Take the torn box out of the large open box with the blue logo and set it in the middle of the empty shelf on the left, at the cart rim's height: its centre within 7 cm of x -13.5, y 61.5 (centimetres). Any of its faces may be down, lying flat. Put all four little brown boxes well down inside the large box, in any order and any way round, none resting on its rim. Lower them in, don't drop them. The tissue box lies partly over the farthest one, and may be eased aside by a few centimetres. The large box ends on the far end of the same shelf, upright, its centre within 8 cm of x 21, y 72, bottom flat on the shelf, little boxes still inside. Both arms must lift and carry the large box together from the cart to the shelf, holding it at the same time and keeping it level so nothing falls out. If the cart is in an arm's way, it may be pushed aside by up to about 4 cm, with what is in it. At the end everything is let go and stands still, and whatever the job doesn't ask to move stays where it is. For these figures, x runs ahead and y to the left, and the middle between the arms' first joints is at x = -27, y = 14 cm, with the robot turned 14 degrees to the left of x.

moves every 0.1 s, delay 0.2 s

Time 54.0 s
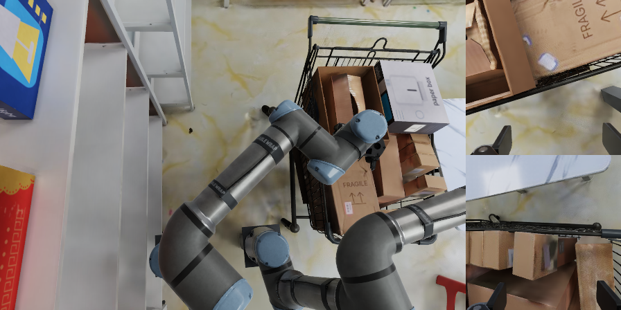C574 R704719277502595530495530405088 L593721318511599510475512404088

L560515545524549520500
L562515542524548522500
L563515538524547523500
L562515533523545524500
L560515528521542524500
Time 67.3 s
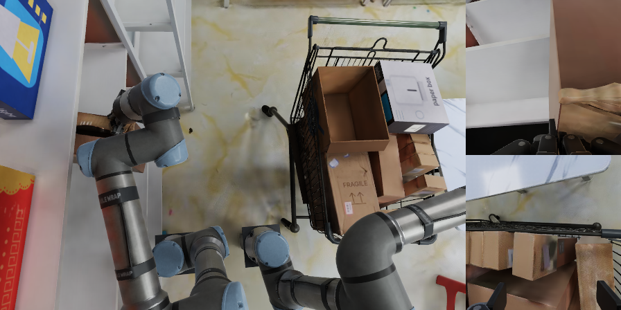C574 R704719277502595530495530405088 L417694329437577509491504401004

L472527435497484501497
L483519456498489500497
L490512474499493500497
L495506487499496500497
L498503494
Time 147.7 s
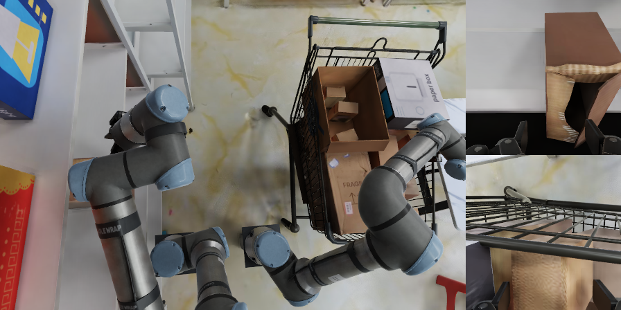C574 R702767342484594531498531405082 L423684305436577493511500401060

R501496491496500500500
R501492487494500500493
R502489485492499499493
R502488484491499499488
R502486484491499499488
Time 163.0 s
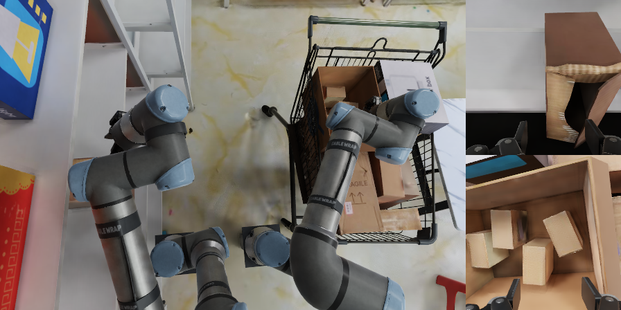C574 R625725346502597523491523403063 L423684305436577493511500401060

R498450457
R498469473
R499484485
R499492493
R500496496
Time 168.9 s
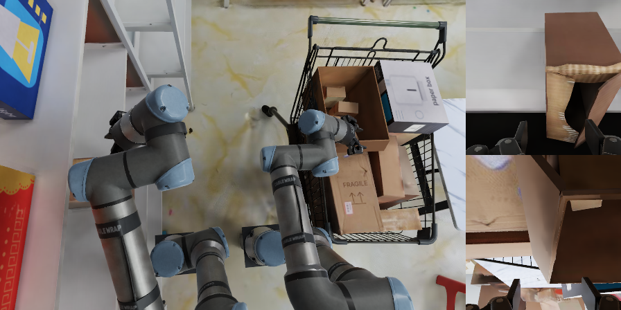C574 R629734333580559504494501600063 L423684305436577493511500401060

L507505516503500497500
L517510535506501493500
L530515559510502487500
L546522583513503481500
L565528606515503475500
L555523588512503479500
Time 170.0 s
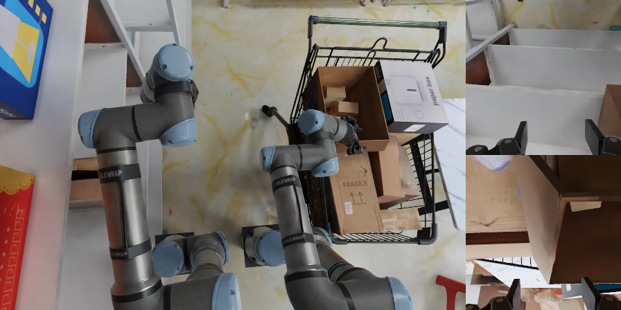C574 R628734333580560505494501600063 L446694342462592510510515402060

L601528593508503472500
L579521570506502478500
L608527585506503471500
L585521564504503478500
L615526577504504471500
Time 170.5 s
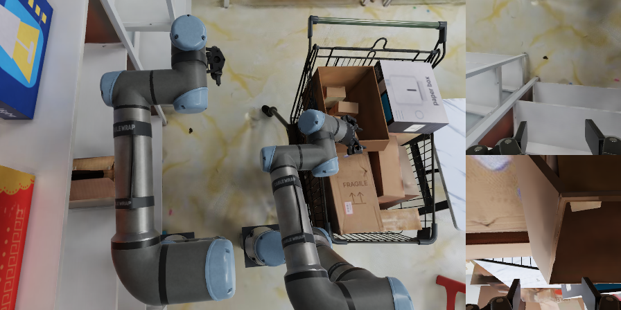C574 R628734333580560505494501600063 L472702369488597520512521403060

L590520558502503477500
L619526567501504471500
L593520549500503477500
L620525555499505472500
L593519540499504478500
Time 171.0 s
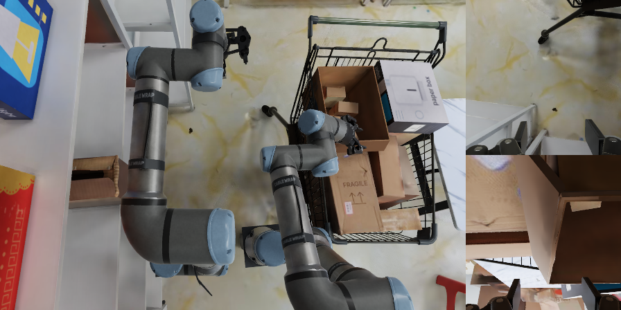C574 R628734333580560505494501600063 L502709390515596523515521403060

L618523543498505473500
L635527541496507469500
L611522531496506474500
L622524527494507472500
L622524519492507472500
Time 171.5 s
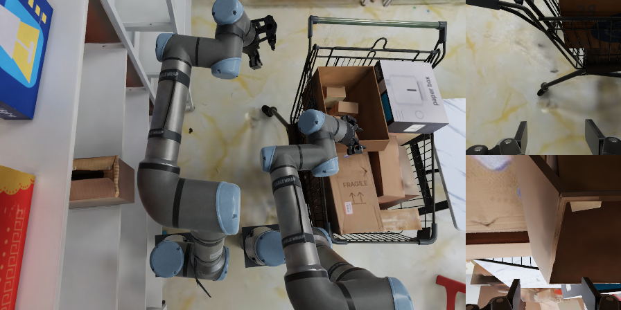C574 R628734333580560505493501600063 L536716404542588520515515402060

L623524513491508472500
L616523507491508474500
L598520502492507478500
L572515499494505484500
L547510498496504490500
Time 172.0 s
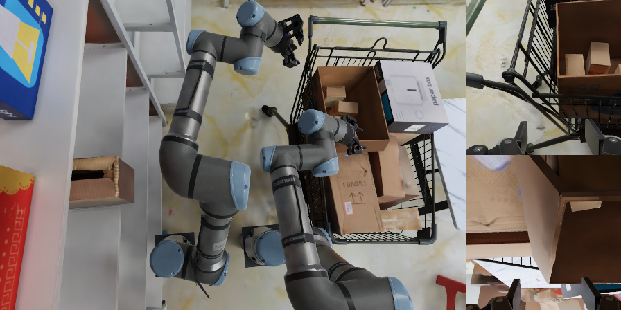C574 R628734333580560505493501600063 L572723410567574510510504401060

L527506499497502494500
L514503499498501497500
L507501500
L503501500
hold
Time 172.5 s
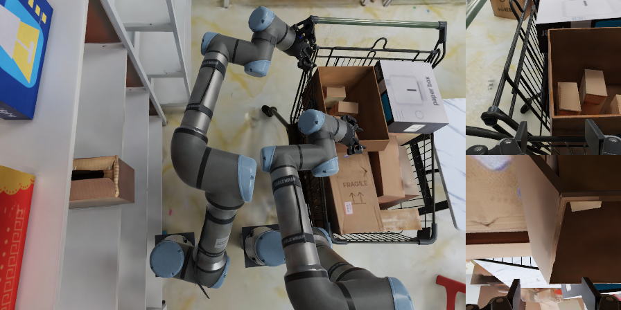C574 R628734333580560504493501600063 L586726410575566504507499400060

hold
hold
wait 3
R503502500500500500489 L504504500501500500491
R505504500500500500489 L509508501501500500491
R507506500500500500489 L513512501501500500491
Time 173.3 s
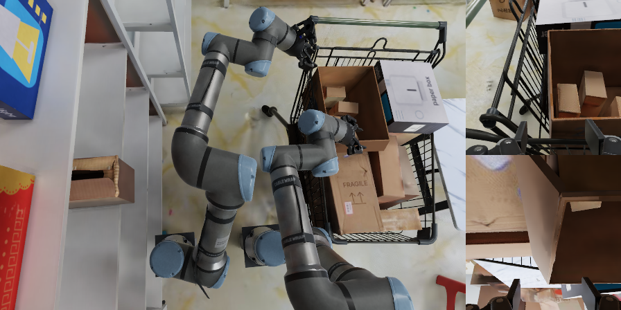C574 R628734333580560504493501600063 L587727410575566504507498400060

R509508500 L516515501
R509508500500500500495 L515515501
R509508500500500500488 L516515501500500500489
R509508501500500500488 L516515501500500500489
R509508501500500500488 L517515501500500500489
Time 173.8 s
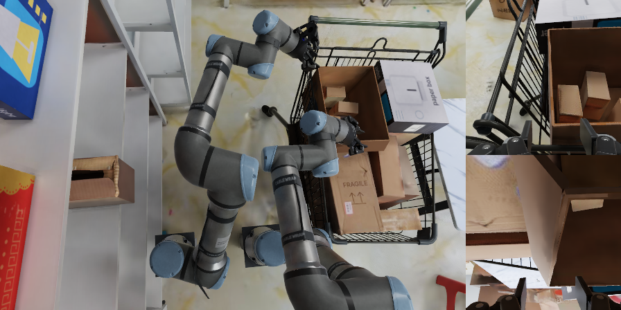C574 R630735334580560505493501600052 L591730410575566504507499400051

R509508501 L517515501
R509508501500499500495 L516515501
R509507500 L515514502
R508507500 L514513502
R507506500 L513511502
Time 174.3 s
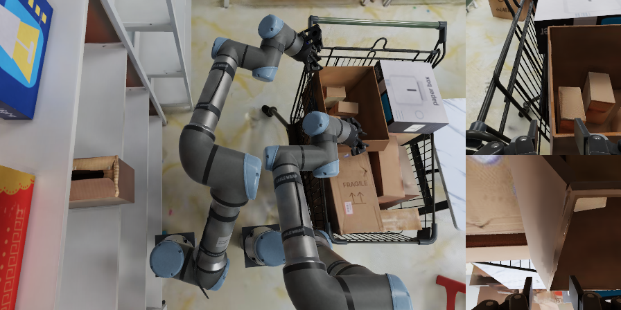C574 R633737334580560505493501600040 L596734410575566504507499400040

R507506500 L512510501
R506505500 L511509501
R506505500 L510508501
R505505500 L509508501
R504504500 L507506501
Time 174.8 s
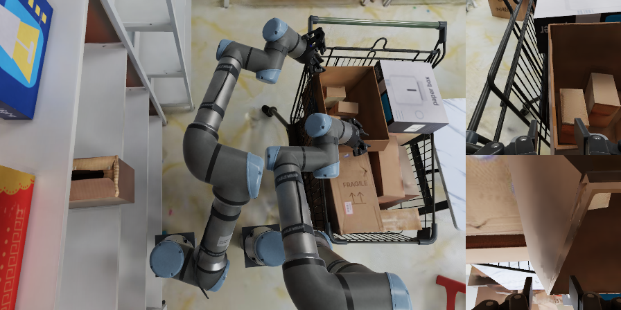C574 R635739334580559505493501600040 L600738411575566504507499400040

R503504500 L506506501
R503503500 L505505501
R503503500 L505505501
R503503500 L505505501
R503503500 L505504501
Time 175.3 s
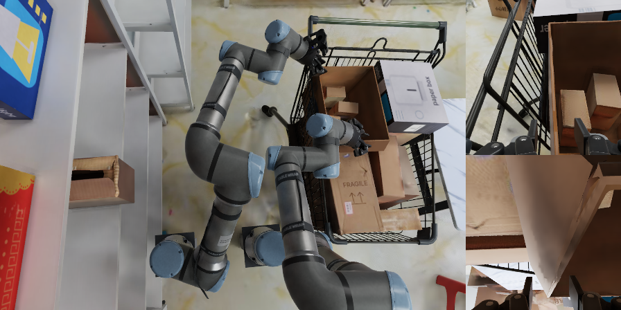C574 R637740334580559505493501600040 L602740411575566504507499400040

R503503500 L504504501
R502503500 L504503500
R502502500 L504503500
R502502500 L503503500
R502502500 L503503501
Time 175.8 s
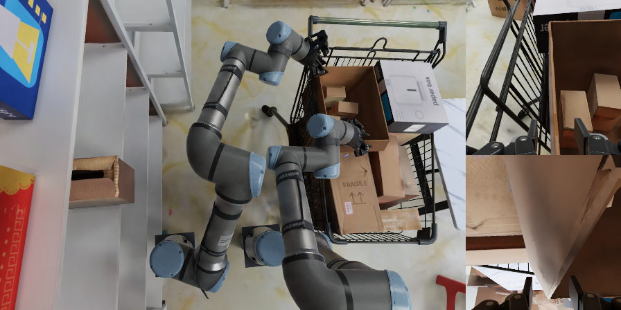C574 R637740334580559505493501600040 L603741411575566504507499400040

R502502500 L503503501
R502502500 L503503501
R502502500 L503503501
R502502500 L503503501
R501502500 L503502501
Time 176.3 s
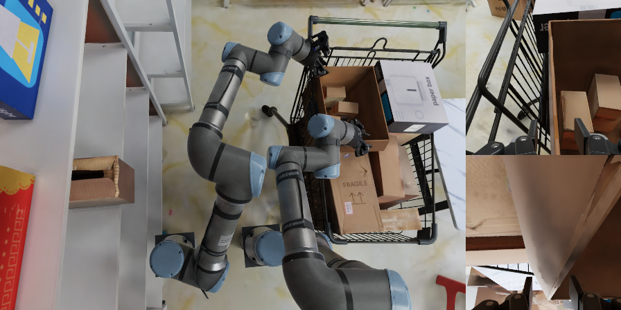C574 R638741334580559505493501600040 L604742411575566504507499400040

R501502500 L503502501
R501502500 L503502500
R501501500500500500460 L502502500500499500460
R501501500500500500460 L501501500500499500460
R500501500500500500460 L501501500500500500460
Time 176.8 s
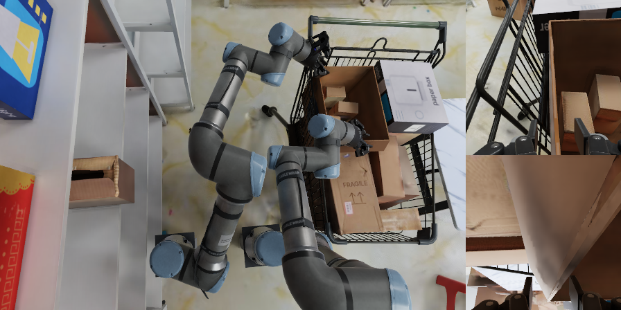C574 R638741334580559505493501600040 L605742411575566504507499400040

hold
R500500500500500500469 L500501500500500501472
R500500500500500500483 L500501500500500501487
hold
hold
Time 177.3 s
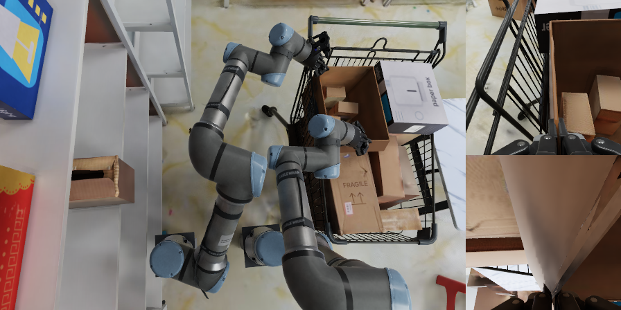C574 R639742334580560505493501600005 L605742411575566504507499400005

hold
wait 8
R500493500 L500495500
R500487500 L500489500
R500481500 L500483500
R500482500 L500482501
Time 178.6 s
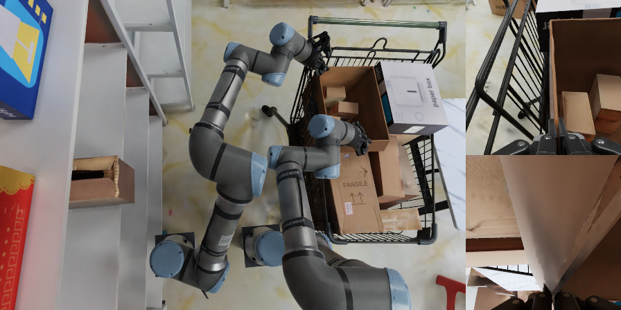C574 R639741334580560505493501600005 L605743411575566504507499400005

R500500500 L500500500
R500500500 L500500500500500500496
R500502500 L500503500
R500502500 L499502500
hold
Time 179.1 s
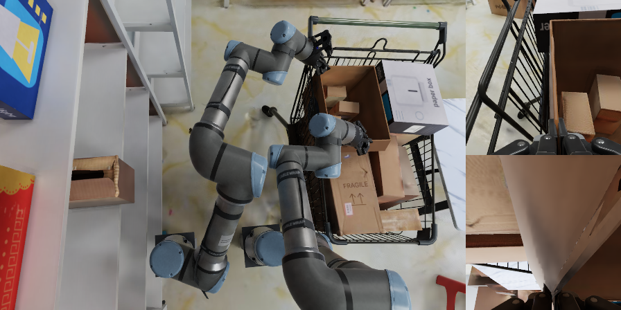C574 R639740334580560505493501600005 L606741411574567504507498400005

hold
hold
hold
hold
hold
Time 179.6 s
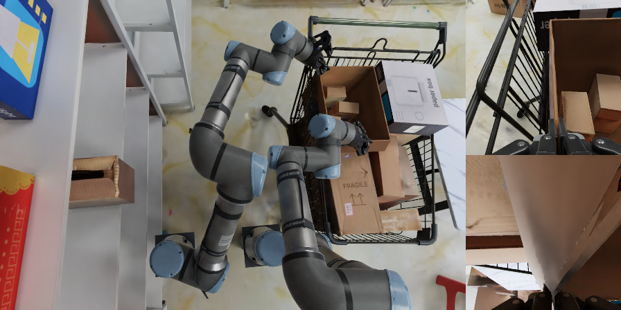C574 R639741334580559505493501600005 L606742411574567504507498400005

R503496502500499500496 L498496500501498499496
R506493503500497500496 L496493499501496499496
R507487503500497500496 L496487499501496499496
R507481503500497499496 L497481499501496499496
R506479502 L497479499501497499496
R504477501 L498476499
R503476501 L499474499
R502475500 L499472499
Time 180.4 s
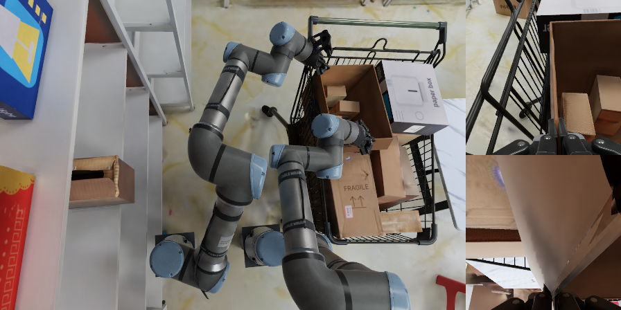C574 R640737335580559507490502599005 L605739411575566506510498401005

R502474499 L500472499
R501476499 L500475499
R501476499 L500475499
R501476499 L500474499
R501475499 L500473499
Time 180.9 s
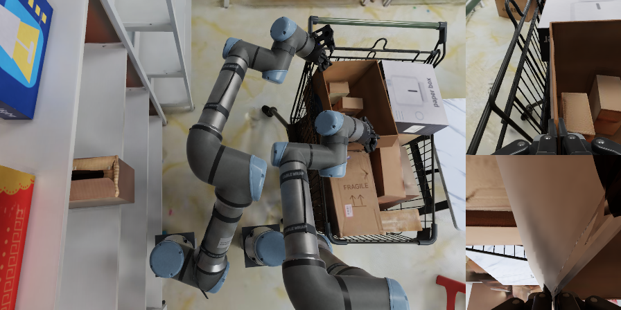C574 R641731335580559508489502599005 L604732410575566507511499401005

R501474499 L500472498
R500473498 L499472498
R500473498501499500496 L499472498
R500475498 L499474498
R500475498 L499474498
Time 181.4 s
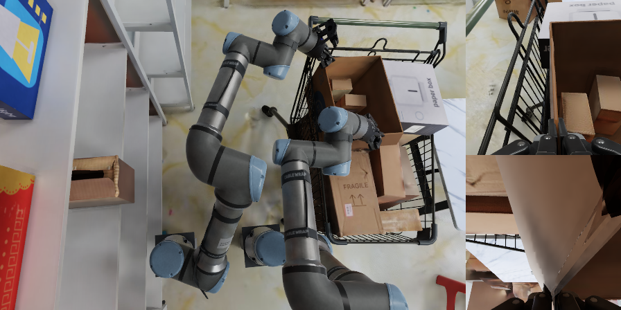C574 R641724335580559508489502599005 L604725410575566507511499401005

R500475498 L499474498
R499474497 L499473497
R499474497 L499472497
R499474497 L499472497
R499474497 L498472497
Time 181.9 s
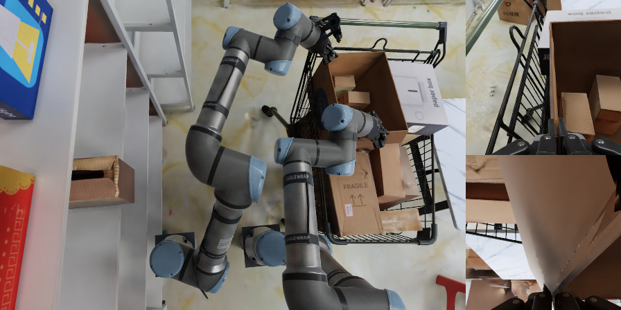C574 R641717334580559509488501599005 L604718410575566507511499401005

R499474496 L498472497
R499478497 L498477497
R499479496 L498477496501499500496
R499478494 L498477495
R499477493 L498476493
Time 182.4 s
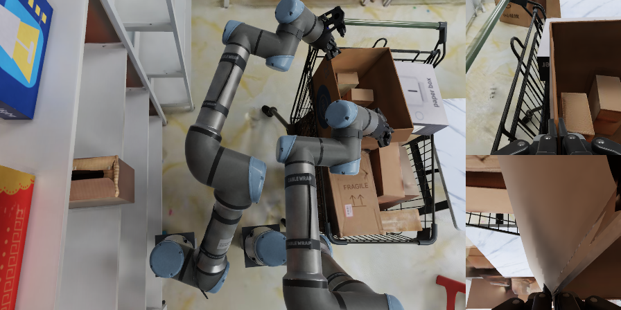C574 R640710333580559509488501599005 L604711409575566507511498401005

R498476492 L498475492
R498475491 L498475491
R498475491 L498474491
R499474491 L498474491
R499479493 L498479493
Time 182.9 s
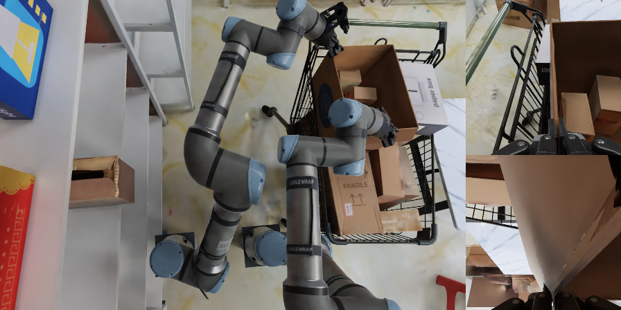C574 R640704331580559509488501599005 L603705407575566508512499401005

R499479492 L498479492
R499479491 L498479491
R499478490 L498477490
R499477489 L498476489
R499476489 L498475489
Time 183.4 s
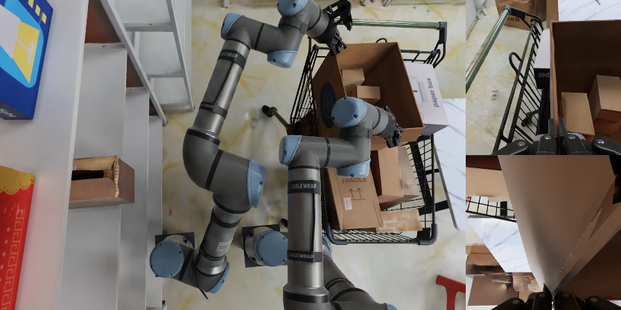C574 R639698329580559509488501599005 L603699405575566508512499401005

R498476489 L498475489
R498475489 L497475489
R499480491 L498479491
R499485493 L498485493
R500490496 L499490496
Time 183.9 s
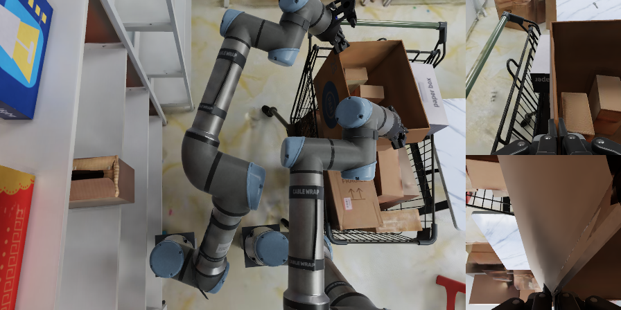C574 R639692326580559509488501599005 L602692402575566508512499401005

R500494497 L499493497
R500496498 L500495498
R500497499 L500496499
R500497499 L500497499
R500498499
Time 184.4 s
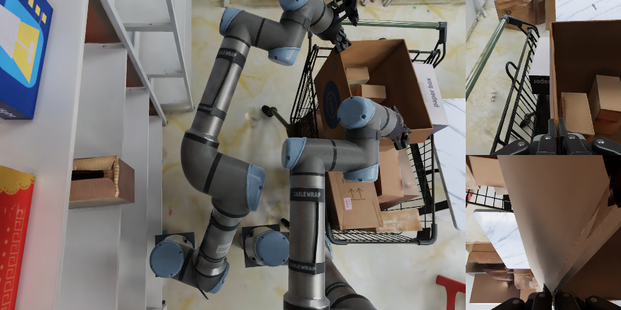C574 R639689325580559509488501599005 L602690400575566508512499401005

hold
hold
hold
hold
hold
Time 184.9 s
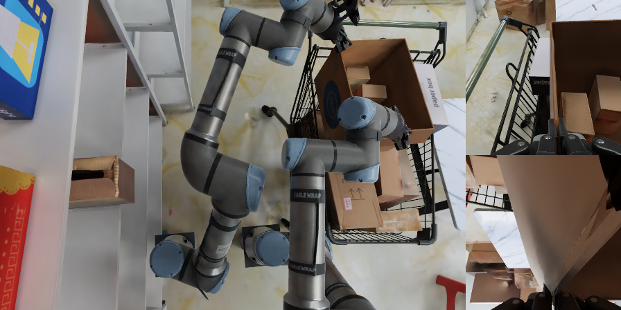C574 R639688325580559509488501599005 L602689400575566509512499401005

R498500500500498500496 L495501498500498500496
R497500500501496500496 L489501496500497499496
R495501499501495500496 L484501493500495499496
R494502499500494500496 L480501491500495499496
R493502498500494500496 L478501490500494500496
R492502498500494500496 L478501490500494500496
R492502498500494500496 L477500490500494500496
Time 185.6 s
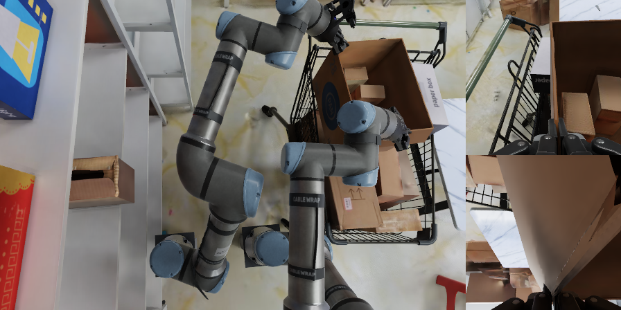C574 R638688324580559512485500599005 L598689399575565511515500401005

R492502498500494500496 L477500490500494500496
R494502499500495500496 L482500492500495500496
R493502499500495500496 L482501492500495500496
R493502500500495500496 L481501492500495500496
R492501500500495500496 L480501491500495500496
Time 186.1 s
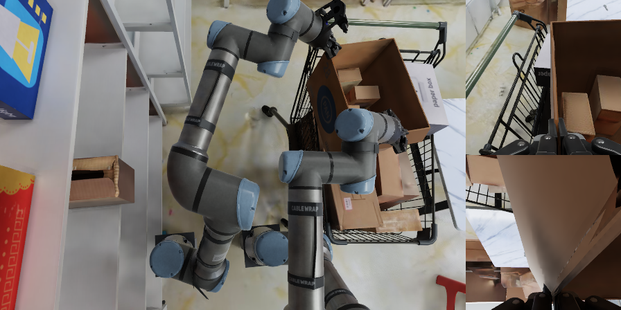C574 R636688324579558517479500598005 L592689396574565516521500402005

R492501500500495500496 L478501490500495500496
R492501500500494500496 L478501490500495500496
R491501500500494500496 L477501490500494500496
R491502500500494500496 L477501490500494499496
R491502500500494500496 L477501490500494499496
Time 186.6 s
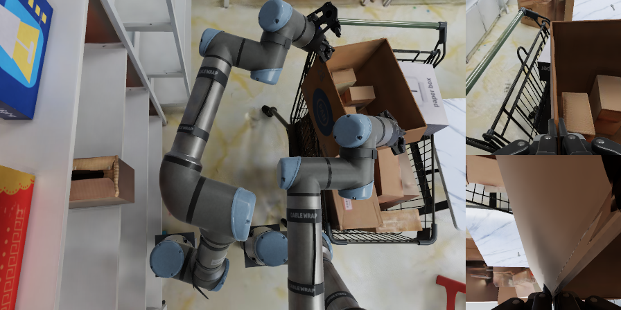C574 R634688323578558521474499597005 L586689393573565520526500404005

R493502501499495500496 L482501492500495499496
R493502501499495500496 L482500492500495500496
R492502501499495500496 L481500492500495500496
R491502502500494500496 L480500491500495500496
R491502502500494500496 L478500491500495500496
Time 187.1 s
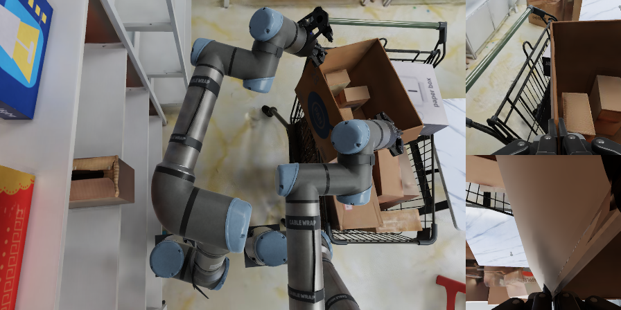C574 R631688323577558526469499595005 L580689390572565524532500405005

R490502502500494500496 L478501490500494500496
R490502502500494500496 L477501490500494500496
R490501502500494500496 L477501490500494500496
R490501503500494500496 L477501490500494500496
R492501502500495500496 L482501492500495500496
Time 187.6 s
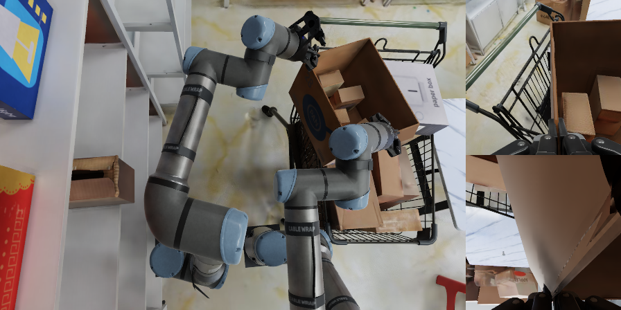C574 R629688324576558530463499593005 L574689387570565529537500407005

R492501503500495500496 L482501492500495500496
R491502503500495500496 L481501492500495500496
R490502504500494500496 L480501492500495500496
R490502504500494500496 L478501491500495499496
R489502505500493500496 L478501491500494499496
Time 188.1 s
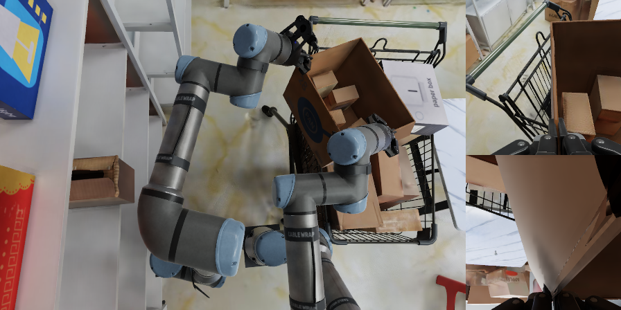C574 R626688324574558534458499591005 L568689385569565533543501409005

R489501505500493500496 L477500490500494499496
R489501505499493500496 L477500490500494500496
R489501505499494500496 L477500490500494500496
R491502504499495500496 L482501492500495500496
R490502504500495500496 L482501493500495500496
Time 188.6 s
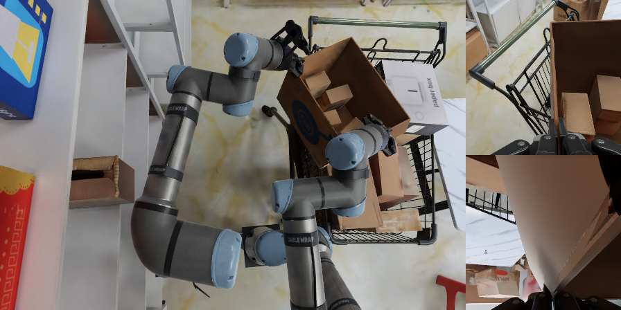C574 R623688325572558539452499588005 L561689382567565537548501412005

R490502505500495500496 L481501493500495500496
R489502506500494500496 L480501492500495500496
R488502506500494500496 L478501492500494500496
R487501506500493500496 L477501491500494500496
R487501507500493500496 L477501491500494500496
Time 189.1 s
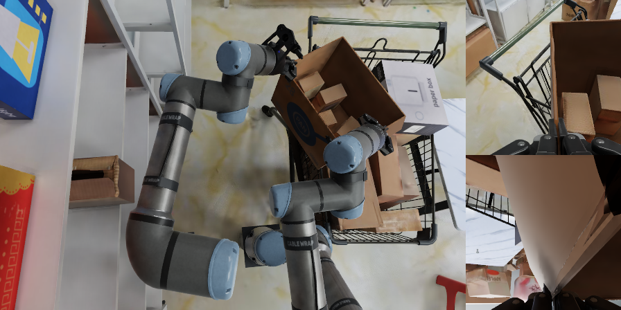C574 R620688327570557543448499585005 L555689380565564541553501415005

R487501507500493500496 L477501491500494500496
R487502507500493500496 L477501491500494500496
R490502506500495500496 L482501493499495500496
R489502506500495500496 L482501493499495499496
R489502507499495500496 L481501493499495499496
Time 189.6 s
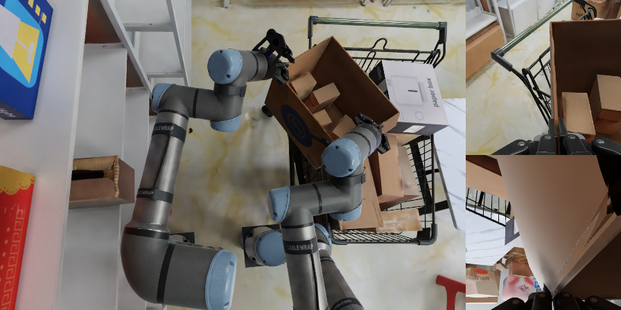C574 R617688328567557548442499582005 L548689377562564545558501419005

R487501508499494500496 L480500493500494499496
R486501509499494500496 L478500492500494500496
R486501509500493500496 L477500492500494500496
R485502509500493500496 L477500492500494500496
R485502509500493500496 L477501492500494500496
